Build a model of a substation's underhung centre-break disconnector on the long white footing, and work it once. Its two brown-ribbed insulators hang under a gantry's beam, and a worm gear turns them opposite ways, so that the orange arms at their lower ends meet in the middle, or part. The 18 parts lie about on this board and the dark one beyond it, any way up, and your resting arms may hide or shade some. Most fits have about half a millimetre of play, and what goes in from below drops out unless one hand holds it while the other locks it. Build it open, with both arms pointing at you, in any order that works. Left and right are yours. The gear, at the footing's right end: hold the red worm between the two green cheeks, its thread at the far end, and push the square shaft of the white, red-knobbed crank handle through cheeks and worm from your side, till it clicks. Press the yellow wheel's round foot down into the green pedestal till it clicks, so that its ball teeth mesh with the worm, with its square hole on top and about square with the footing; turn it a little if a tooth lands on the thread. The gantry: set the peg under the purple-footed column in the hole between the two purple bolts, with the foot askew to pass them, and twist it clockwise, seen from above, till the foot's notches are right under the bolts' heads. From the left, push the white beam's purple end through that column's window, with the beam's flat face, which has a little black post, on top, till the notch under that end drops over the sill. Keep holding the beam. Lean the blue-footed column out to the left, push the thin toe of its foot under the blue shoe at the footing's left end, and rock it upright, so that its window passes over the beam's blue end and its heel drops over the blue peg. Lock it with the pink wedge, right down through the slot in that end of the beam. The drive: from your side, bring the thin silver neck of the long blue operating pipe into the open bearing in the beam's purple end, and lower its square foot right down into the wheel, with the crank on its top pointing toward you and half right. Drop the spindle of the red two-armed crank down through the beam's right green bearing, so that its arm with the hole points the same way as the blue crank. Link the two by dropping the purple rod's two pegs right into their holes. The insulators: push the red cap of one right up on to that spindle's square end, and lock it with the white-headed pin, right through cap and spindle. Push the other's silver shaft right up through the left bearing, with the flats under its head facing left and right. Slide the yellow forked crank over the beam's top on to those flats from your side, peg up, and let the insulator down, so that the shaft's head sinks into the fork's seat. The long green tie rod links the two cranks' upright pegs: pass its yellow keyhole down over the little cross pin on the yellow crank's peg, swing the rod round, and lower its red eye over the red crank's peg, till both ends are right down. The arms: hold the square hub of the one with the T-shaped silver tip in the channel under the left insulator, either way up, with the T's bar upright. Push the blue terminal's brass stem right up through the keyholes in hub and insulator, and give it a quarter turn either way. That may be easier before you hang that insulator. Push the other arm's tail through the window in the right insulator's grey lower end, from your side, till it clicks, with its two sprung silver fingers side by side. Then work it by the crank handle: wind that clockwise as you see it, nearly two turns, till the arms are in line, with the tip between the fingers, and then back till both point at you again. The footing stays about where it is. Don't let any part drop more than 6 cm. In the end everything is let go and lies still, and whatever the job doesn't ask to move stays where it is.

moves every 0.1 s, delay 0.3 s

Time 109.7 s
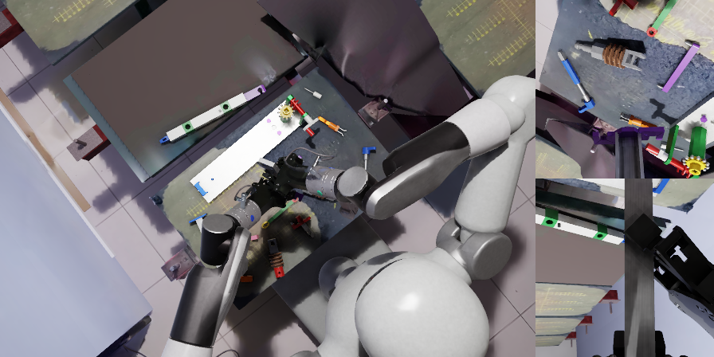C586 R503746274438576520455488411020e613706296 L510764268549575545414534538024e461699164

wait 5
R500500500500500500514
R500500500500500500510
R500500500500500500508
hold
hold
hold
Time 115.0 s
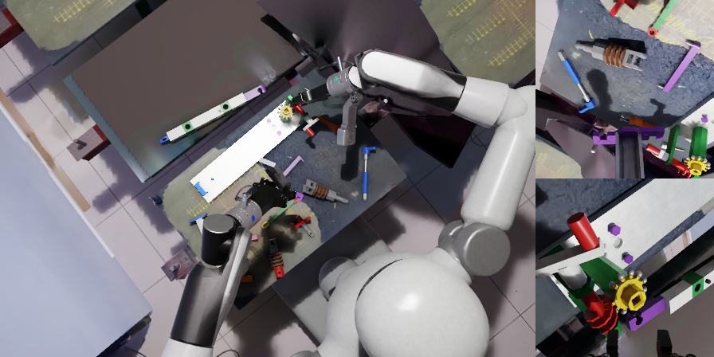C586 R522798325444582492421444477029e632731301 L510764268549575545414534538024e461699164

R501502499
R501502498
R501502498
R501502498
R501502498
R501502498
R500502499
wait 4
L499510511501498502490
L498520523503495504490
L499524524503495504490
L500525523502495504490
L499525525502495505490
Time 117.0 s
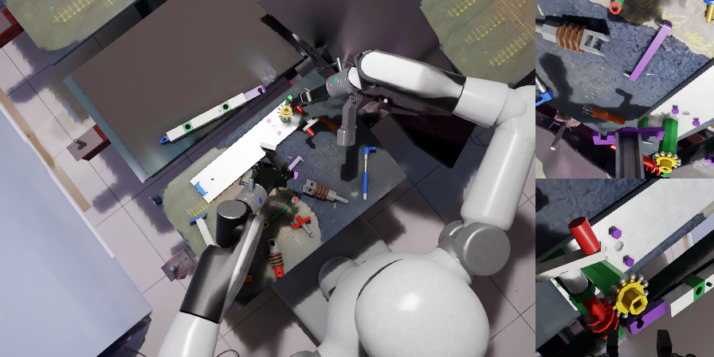C586 R522798324444582492421444477029e632731301 L508777283536575555407523530024e462701177

L501523525503495505490
L501524526503495505490
L501523524503495504490
L501525524503495504490
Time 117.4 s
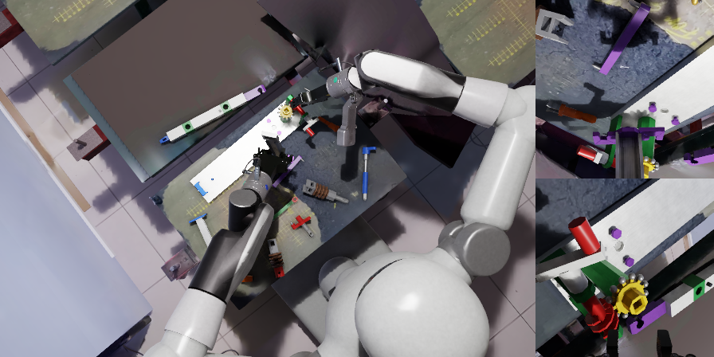C586 R522798324444582492421444477029e632731301 L507786294526575561404515523024e463705187

L500525525503495505490
L501523522502496505490
L501514513501498503490
L500511511501498502490
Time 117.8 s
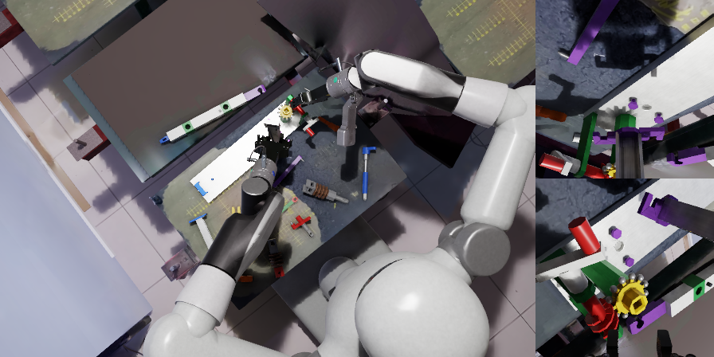C586 R522798324444582492421444477029e632731301 L507796304516573567402508515024e466709197

L499511513502497503490
L501512511502498503490e503513511
L501510509e502512508
L501507508501498501490
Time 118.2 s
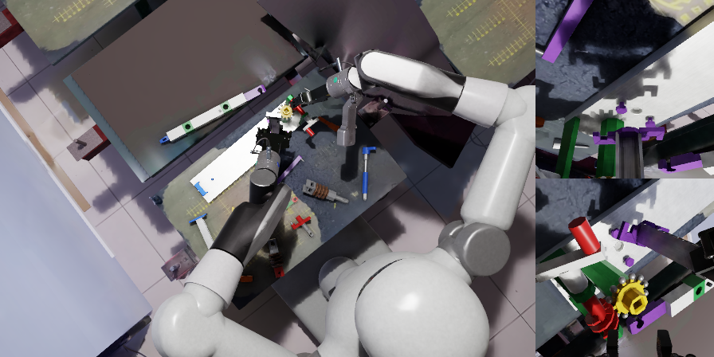C586 R522798324444582492421444477029e632731301 L506801310511572569401504511024e469713203

L501504507
L502504506501499501490
L501504507
L501505506501499501490
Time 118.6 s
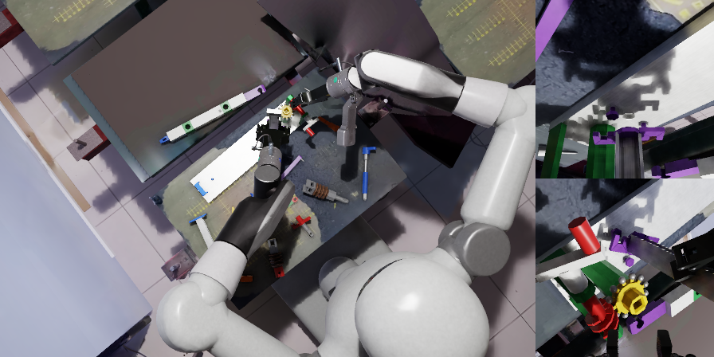C586 R522798324444582492421444477029e632731301 L506805313507571570400501509024e470717207

L500504505
L501502503
hold
hold
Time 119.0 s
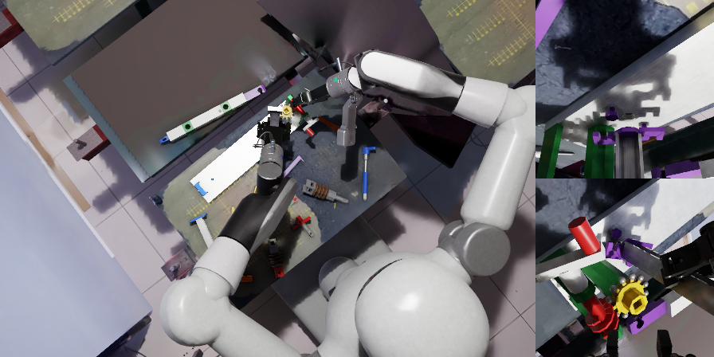C586 R522798324444582492421444477029e632731301 L506806315506571571400501507024e471718208

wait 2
L499502500
L499505500
L499507500
L500506500
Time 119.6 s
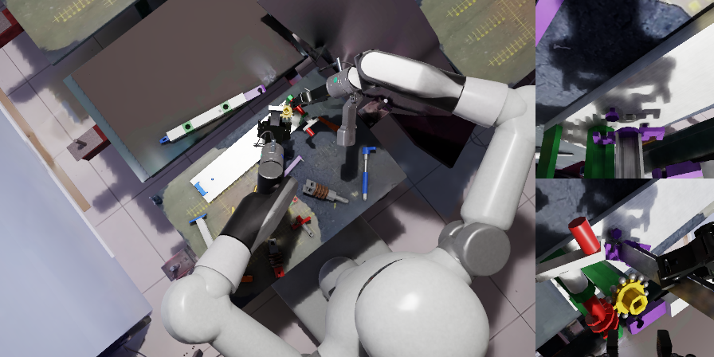C586 R522798324444582492421444477029e632731301 L506807316506570571400500508024e471719209

L500506500
L501506500e497509500
L501505500e496510499
L500505500
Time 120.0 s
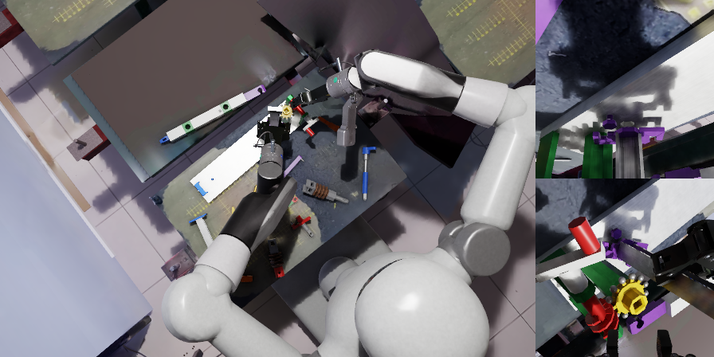C586 R522798324444582492421444477029e632731301 L506809316505570571400500507024e471721209

L500502500
hold
hold
hold
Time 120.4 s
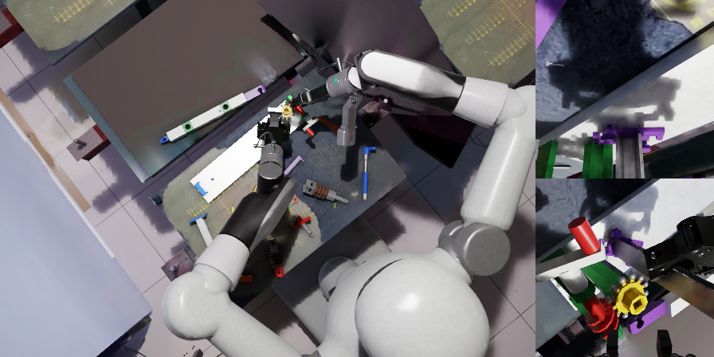C586 R522798324444582492421444477029e632731301 L506811316505570571400500508024e470723209

L501500500500507501490
L501500500500514501490
L500500500500516500490
L499500499500515500490
L499501499500515500490
L499501500500516500490e496507498
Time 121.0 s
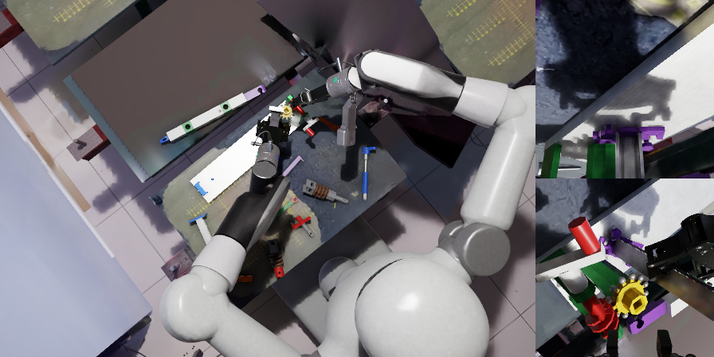C586 R522798324444582492421444477029e632731301 L506811316516570569403499524024e470723209

L499500500500515500490e497509499
L499501500499514500490
L500501500499515500490
L500500501500516500490
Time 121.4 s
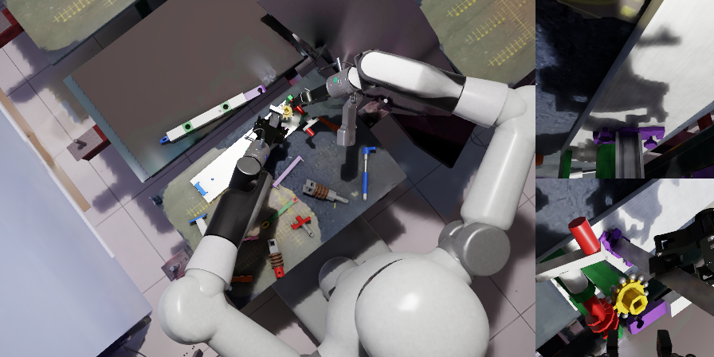C586 R522798324444582492421444477029e632731301 L506811315532570564411499546024e469724208

L500501500500516500490e503514506
L500501501500515500490e504516507
L500501501500515500490
L501501501500515500490
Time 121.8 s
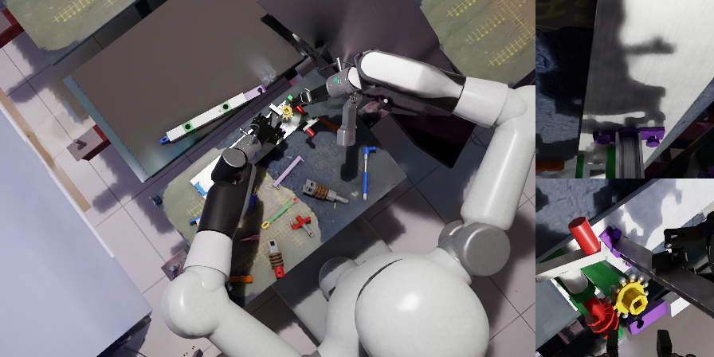C586 R522798324444582492421444477029e632731301 L506811315546571554424499565024e470727211

L501501501500508500490
L500501502
hold
hold
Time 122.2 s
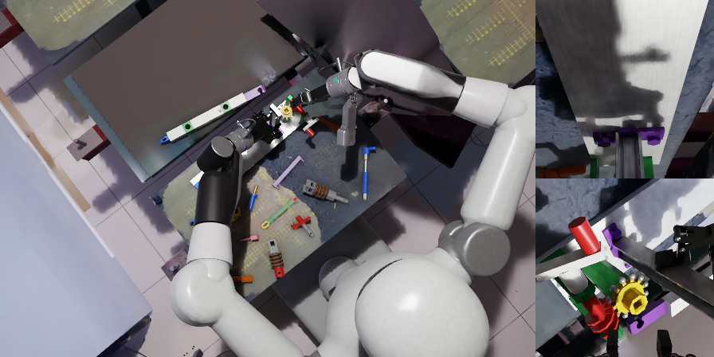C586 R522798324444582492421444477029e632731301 L506811315555570545438499578025e473732214

hold
hold
L500500500500500500514
L500500500500500500508
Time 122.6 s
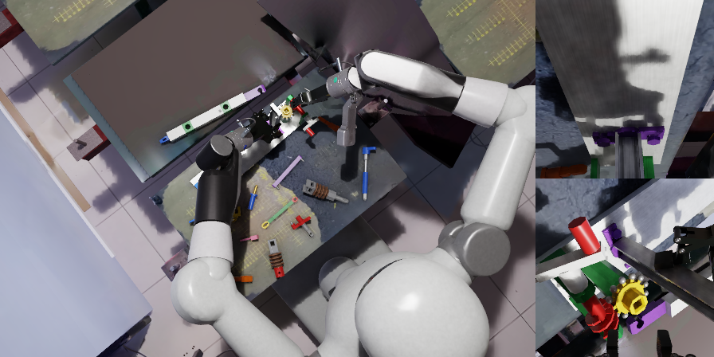C586 R522798324444582492421444477029e632731301 L506811315555570545438499578024e473732214

L500500500500500500506
hold
hold
hold
L492497493
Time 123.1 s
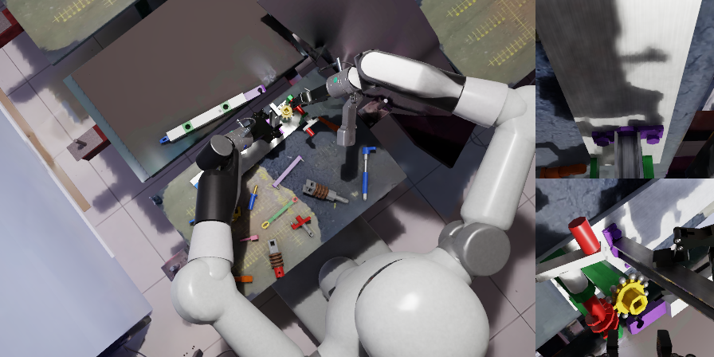C586 R522798324444582492421444477029e632731301 L506811315555570545438499578032e472731213

L483493486
L479489478498494500500
L482487474495488499500
L487487470494485498500
L489488470494483498500e477486461
L491489470493483497500e479490462
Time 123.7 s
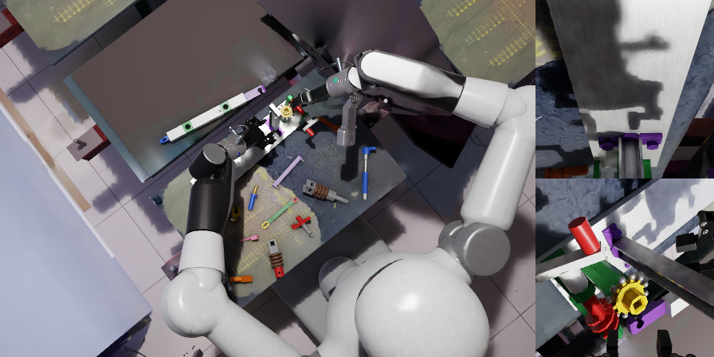C586 R522798324444582492421444477029e632731301 L500808308552572547431503573032e467727206

L492489471494483496500
L491491471494483497500
L491493471494483497500
L492493471494483497500
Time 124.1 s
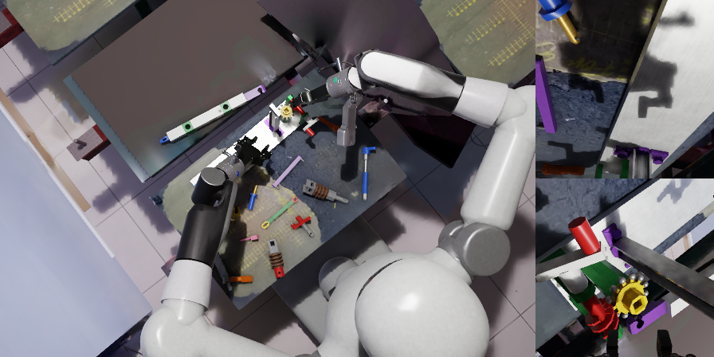C586 R522798324444582492421444477029e632731301 L496805296541575551415511552032e459722192

L492494471494483497500
L492494471494483498500
L492495471493483498500
L492496471494483497500
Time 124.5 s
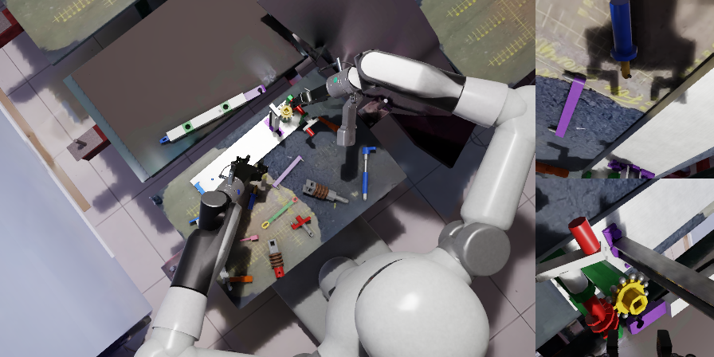C586 R522798324444582492421444477029e632731301 L492804284531579553405519526032e455719180

L491497471494483497500
L491498470493483498500
L491498471494483498500
L491499471494483498500e498504475
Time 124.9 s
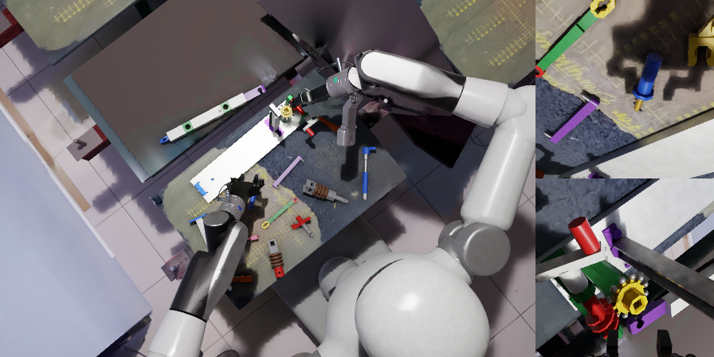C586 R522798324444582492421444477029e632731301 L488803272520583552403524499032e453717169

L491500470494483497500e498505475
L493500472495483497500
L491501471494482497500
L491501471493483497500
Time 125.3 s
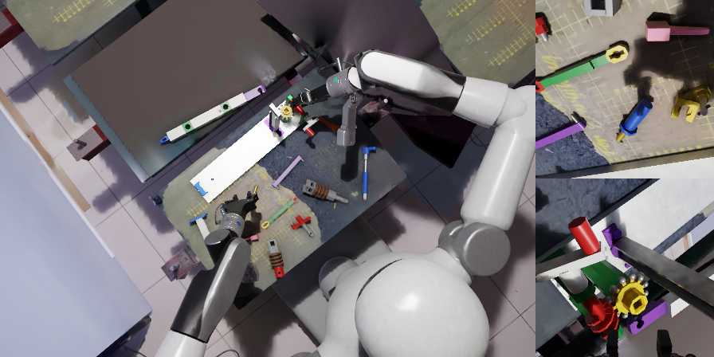C586 R522798324444582492421444477029e632731301 L484803260510588547408525472032e453717160

L491502472494483498500
L491502472494483498500e500510479
L492503470494483497500e500513479
L493504472494482497500
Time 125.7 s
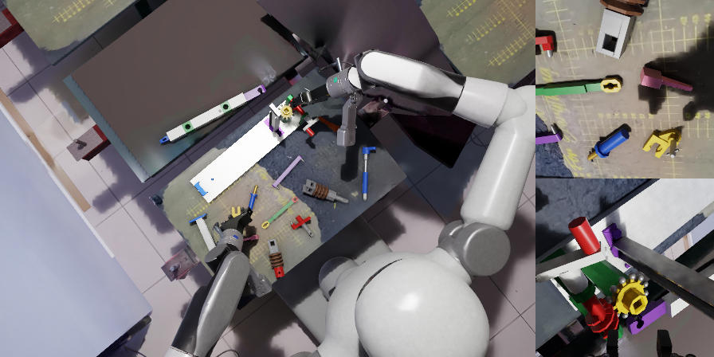C586 R522798324444582492421444477029e632731301 L480805248501592540419524446032e453718152

L493505471494482497500
L492505471494483497500
L492506471494483497500
L492507472494483497500
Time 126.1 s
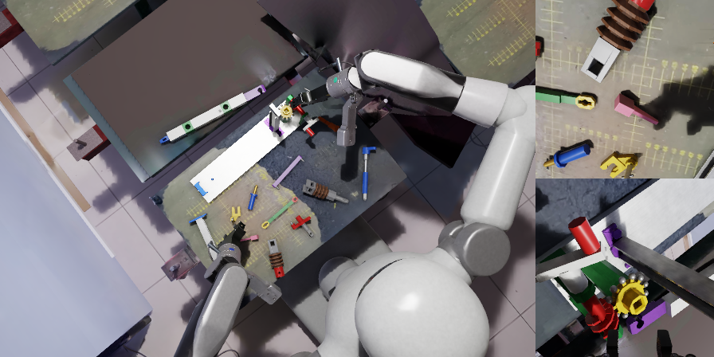C586 R522798324444582492421444477029e632731301 L476807235495595530437520425032e454722144

L492507471493482497500
L492508471493482497500
L492508471494483498500
L493509473495484498500
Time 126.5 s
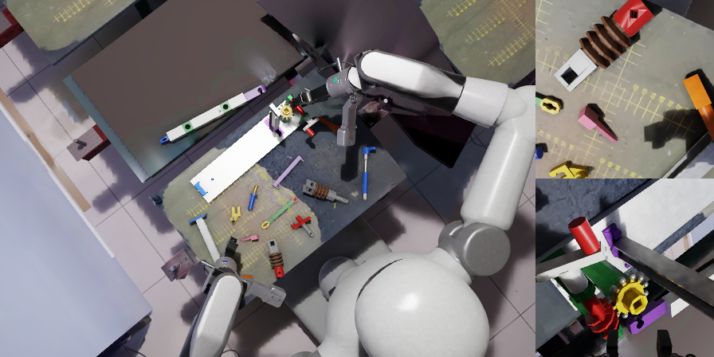C586 R522798324444582492421444477029e632731301 L472810223493598518460514410032e455725138

L495508478495486497500
L496507482496489498500
L497504490498494499500e502508493
L498504492498496499500
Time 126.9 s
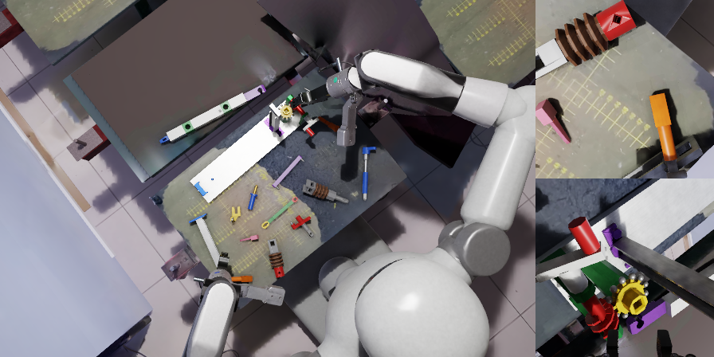C586 R522798324444582492421444477029e632731301 L469813212493599508482507402032e456728132

L498505492498495499500
L497504492499494499500
L497504492499495499500
L498504492498496499500
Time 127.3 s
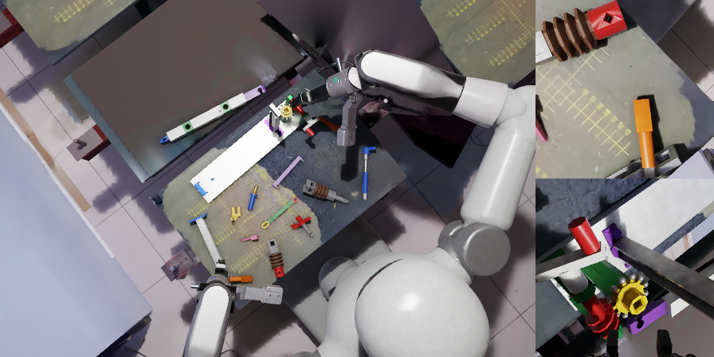C586 R522798324444582492421444477029e632731301 L468815208494600504490504401032e457730130

L498504493498496500500
L498504493499496500500
L499503493499496499500
L500502496
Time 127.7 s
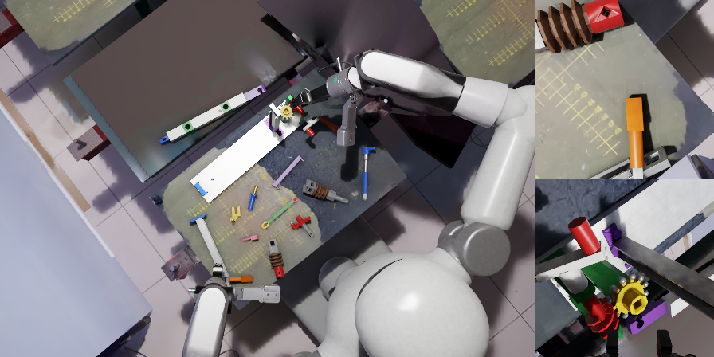C586 R522798324444582492421444477029e632731301 L467816205494600502497502400032e458731128

hold
hold
hold
hold
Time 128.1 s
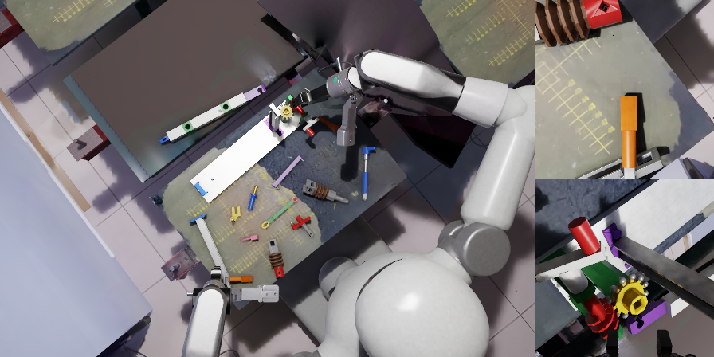C586 R522798324444582492421444477029e632731301 L466817204494600501500501400032e458732128

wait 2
L514507500500500496500
L528514500499501492500
L528513499498501493500
L525513499499501493500
L524513500499501493500
L522512499499501494500
